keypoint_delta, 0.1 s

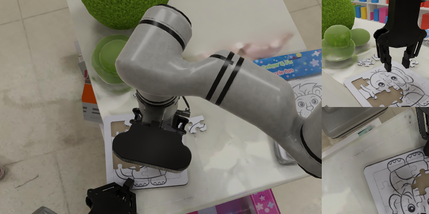R -2 804 298, 1 100 7, -98 0 21, 34. L -53 826 212, 44 45 78, 87 0 -49, 0. Camera 839, 0 92 39, 100 0 0

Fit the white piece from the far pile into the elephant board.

R522497512502499475513500521 L500500500500500500500500500
